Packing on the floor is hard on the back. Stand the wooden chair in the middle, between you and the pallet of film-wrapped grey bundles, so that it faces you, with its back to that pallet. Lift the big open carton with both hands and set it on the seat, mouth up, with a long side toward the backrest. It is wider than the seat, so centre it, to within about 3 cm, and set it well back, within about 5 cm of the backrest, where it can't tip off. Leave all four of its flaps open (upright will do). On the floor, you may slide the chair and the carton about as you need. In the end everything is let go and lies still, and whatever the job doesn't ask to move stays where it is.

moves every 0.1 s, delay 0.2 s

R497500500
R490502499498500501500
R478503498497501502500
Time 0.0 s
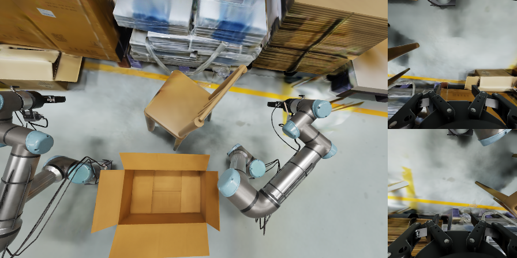C574 R643702349496588547400498497087 L343698340498587549400499498088

R465506496494501503500
R451507494492502503500
R439508490490502503500
R429509485489503502500
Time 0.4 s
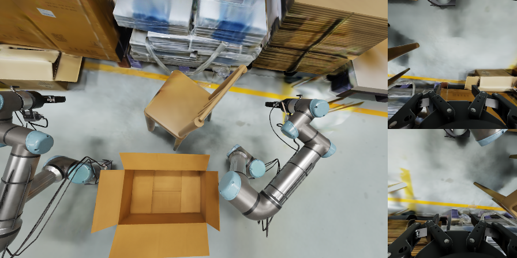C574 R637703348495590544400496497087 L343698340498587549400499498088

R422509479489504501500
R419508473489504499500
R418507468490505498500
R419506463491505496500
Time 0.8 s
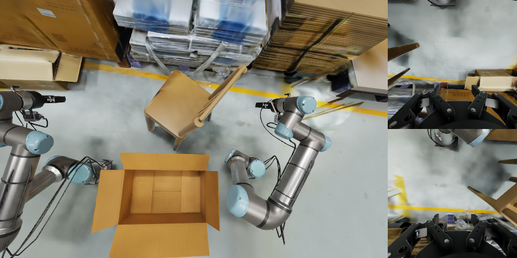C574 R620706344495593535400494501087 L343698340498587549400499498088

R423504460493505495500
R428502458495505494500
R434500457498505493500
R441498458500505493500
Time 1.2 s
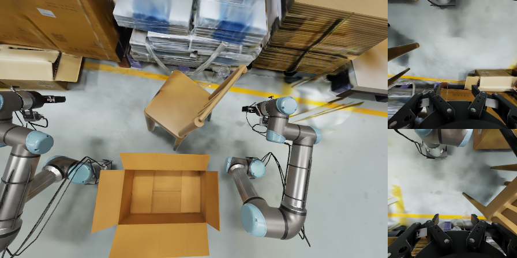C574 R601707334499596529400498505087 L343698340498587549400499498088

R449497461502504494500
R458496465503503495500
R467496471503503496500
R476497478502502497500
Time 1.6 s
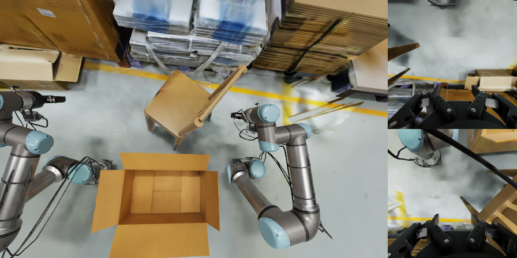C574 R586707323506596529400504509087 L343698340498587549400499498088

R485498486
R491499492
R495499496
R498499498
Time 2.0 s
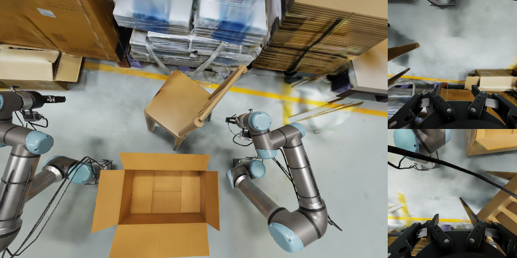C574 R582706319509595530401506511087 L343698340498587549400499498088

hold
hold
hold
hold
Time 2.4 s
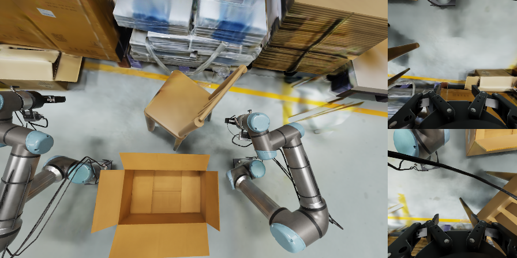C574 R582706318509595530401506511087 L343698340498587549400499498088

R499500500
R496502499501500498500
R491503498501501496500
R484504497503502493500
R476505496505503490500
R467505494508503487500
R458504491512503486500
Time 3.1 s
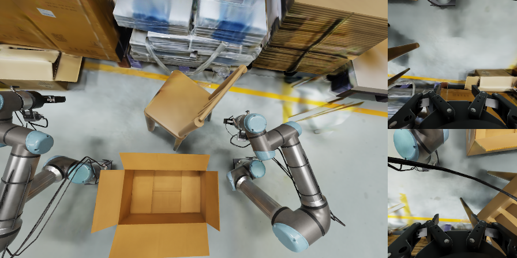C574 R579707317513594531401510512087 L343698340498587549400499498088

R448502488516502485500
R438500483521500486500
R429497477525498488500
R421495471529496491500
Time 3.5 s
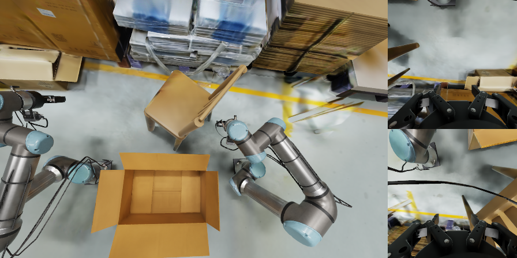C574 R567708314526587543404521516087 L343698340498587549400499498088

R416492463532494495500
R413490455533491499500
R414489449532489502500
R420489445530488505500
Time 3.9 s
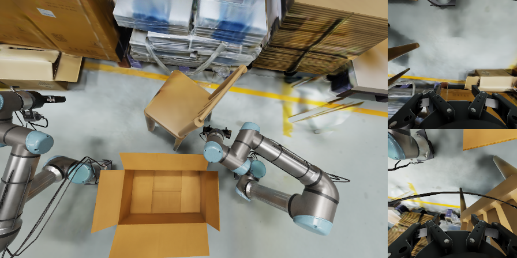C574 R550706307529574561404522518087 L343698340498587549400499498088

R429490445527488507500
R441492450522489507500
R457494461516492506500
R472496473510494504500
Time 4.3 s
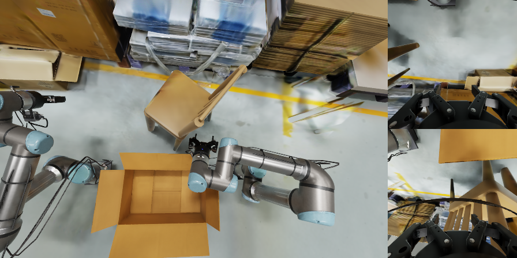C574 R532704294519557580402514513087 L343698340498587549400499498088

R484498484506497503500
R492499492503498502500
R496499496
R499500499
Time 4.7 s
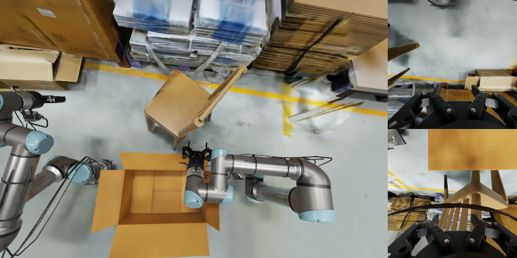C574 R526703287513551585401509509087 L343698340498587549400499498088

hold
hold
hold
hold
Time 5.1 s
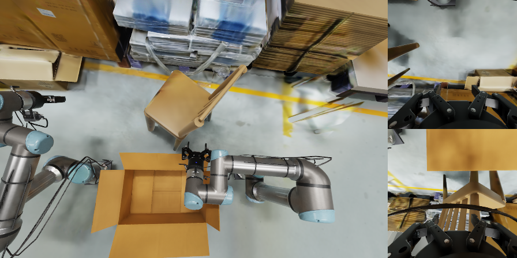C574 R525703287512551585401508509087 L343698340498587549400499498088

hold
R499499500500501500500
R496498501500503500500
R491496502501506502500
R485495504502510503500
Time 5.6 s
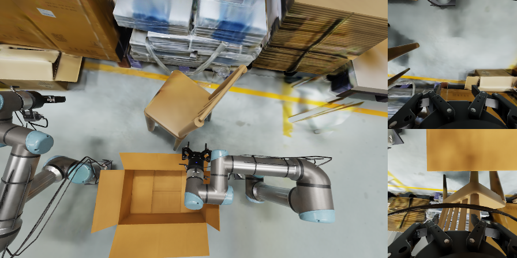C574 R525703287512551585401508509087 L343698340498587549400499498088

R479493505503513504500
R475492507504517505500
R471491508506519506500
R470491509507521506500
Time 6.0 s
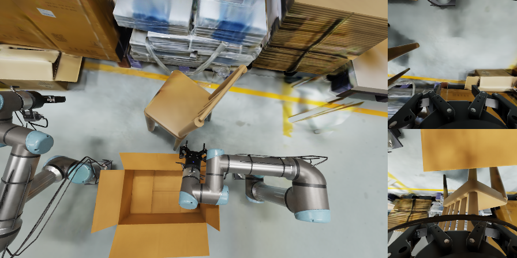C574 R522701288518550585402506518087 L343698340498587549400499498088

R469491509509521507500
R470491510511521507500
R471492510512521507500
R473493509512519506500
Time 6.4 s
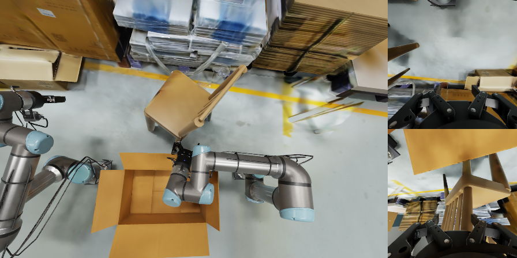C574 R514699290530546584406499534087 L343698340498587549400499498088

R476493509512517505500
R480495507512515505500
R484496506510512504500
R488497504508509503500
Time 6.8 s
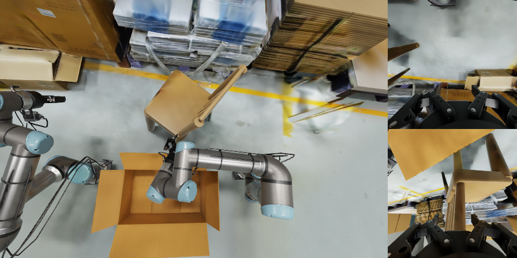C574 R507697292542539582414488549087 L343698340498587549400499498088

R492498503505506502500
R495499502503503501500
R498500501
hold
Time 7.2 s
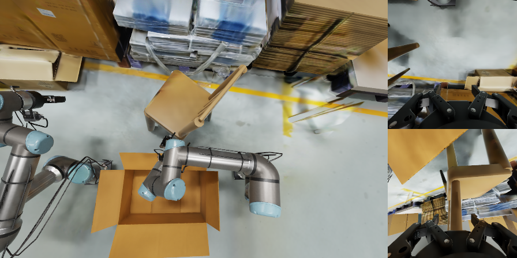C574 R505697292545536582417484553087 L343698340498587549400499498088

hold
hold
hold
hold
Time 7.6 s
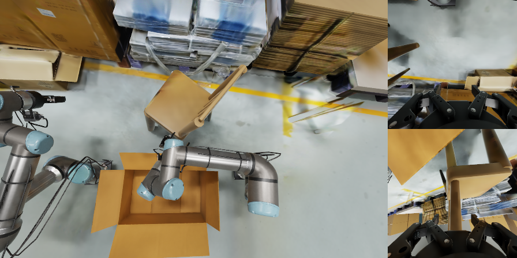C574 R505697293546536582417484554087 L343698340498587549400499498088

L503500502500501500500
L511499510499504499500
L524499521498509499500
L541498535497516498500
L559499549497523497500
L577502563496529496500
L594505575496535494500
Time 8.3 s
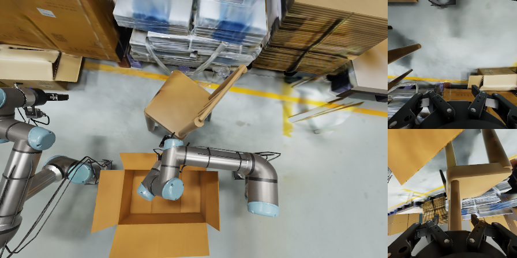C574 R505697293546536582417484554087 L349698346503588547400500507088

L610511585497540493500
L588510568498532494500
L599517573499536493500
L610525577500539491500
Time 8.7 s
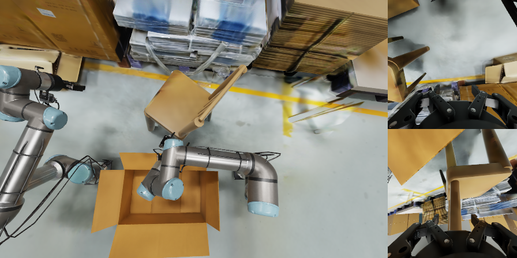C574 R505697293546536582417484553087 L374699367522589540408506538088

L589522561500532493500
L604531567502537491500
L616541570503540489500
L595535556503533490500
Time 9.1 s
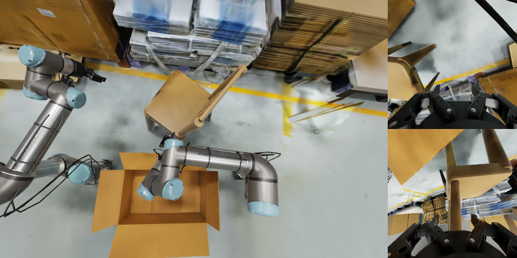C574 R505697293546536582417484553087 L394704382536587532421511560088

L608547560504537488500
L617559559506540486500
L594549546505532488500
L603562545507535486500
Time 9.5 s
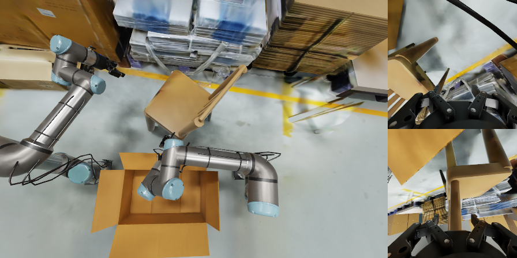C574 R505697293546536582417484553087 L419714398553582521444515582088

L607572541508537483500
L585560531507530486500
L591571528508532484500
L591579523509533482500
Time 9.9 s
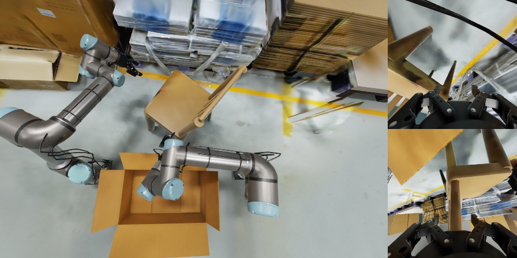C574 R505697293546536582417484553087 L443729410566574508473514595088

L593589518510534480500
L572572512508527483500
L568574506509525483500
L561573501509524483500
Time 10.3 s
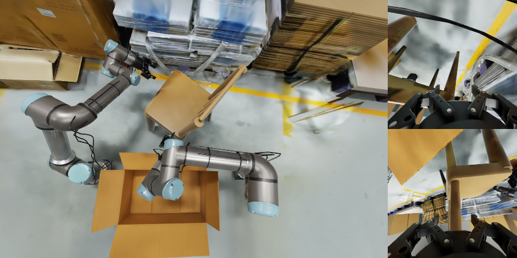C574 R505697293546536582417484554087 L464748416577564494501509600088

L557574497509523482500
L550570494508521483500
L541560492507517485500
L529546493505512489500
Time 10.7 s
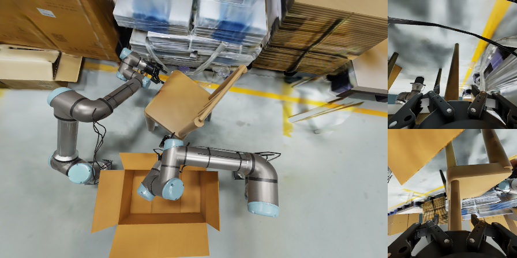C574 R505697293546536582417484554087 L479765417583554483521499598088

L519530495503508493500
L511518497502505496500
L506509498501502498500
L503505499
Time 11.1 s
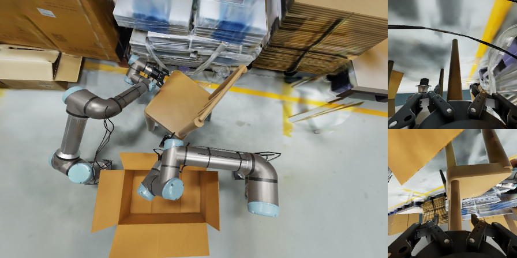C574 R505697293546536582417484554087 L485775416585547477530493595088

L501502499
hold
hold
hold
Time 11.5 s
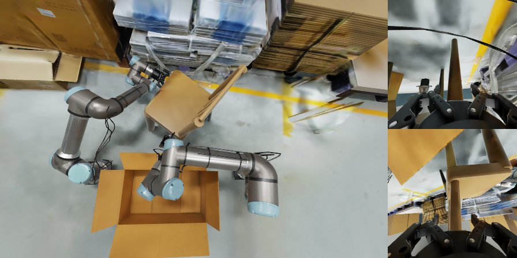C574 R505697293546536582417484554087 L486776416585547476531492595088

hold
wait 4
R502502504500500500484 L504504499500501499482
R504504507500500500484 L508508498499501498482
R506505510500500500484 L512512497499501496482
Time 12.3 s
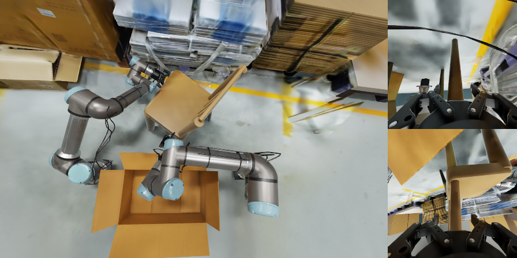C574 R505697293546536582417484554087 L486776415585547476531492595088

R508506513 L515514496499500496490
R509506513 L516515496498500495489
R509506513 L515515496498500495500
R509505512 L514514496499500496500
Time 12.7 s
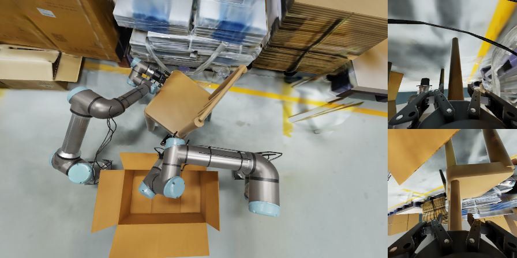C574 R507698295546536582417484554071 L489780414587544475531492595070

R506504509 L511510497499500497500
R506503508 L510509497499500497500
R505503508 L509508498
R506503508 L509508498499501497500
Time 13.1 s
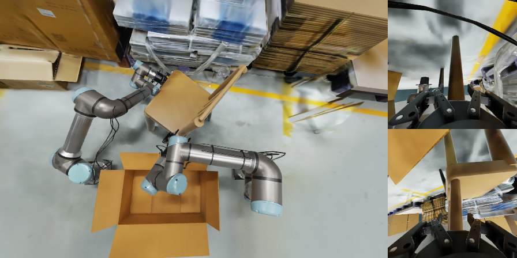C574 R508699298546536582417484554071 L492783414588541475531493595070

R506503508 L509508498
R505503507 L508508498
R505503507 L508507498500500498500
R504503506 L507507498500500498500
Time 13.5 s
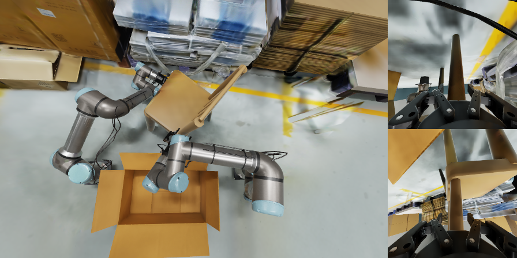C574 R509700300546536582417484554071 L494785413588539474531493595070

R504503506 L507506498
R504502505 L506505499500500498500
R504502505 L506504499
R503501504 L505504499499500498500
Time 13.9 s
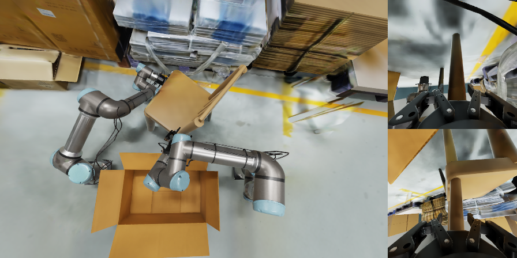C574 R510701301546536582417484554071 L496787413589538474531492595070

R503501504 L504503499
R503501504 L504503499
R503501503 L504503499
R502501503 L504503499
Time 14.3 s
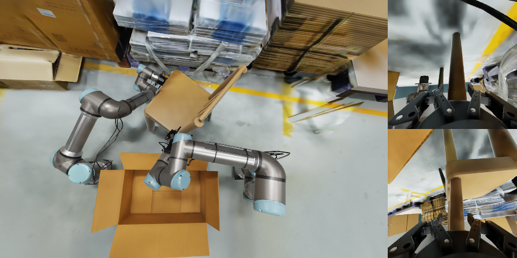C574 R511701302546536582417484554071 L497788412589536474531493595070

R502501503 L503502500500500499500
R502501503 L503502500
R502501503 L503502500
R502501503 L503502500500500498500
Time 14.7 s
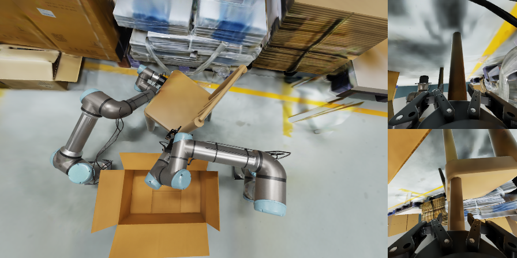C574 R511702303546536582417484554071 L497789412590536474531493595070

R503501503 L503502499
R503501503 L503502499
R503501502 L503502499
R502501502 L503502500
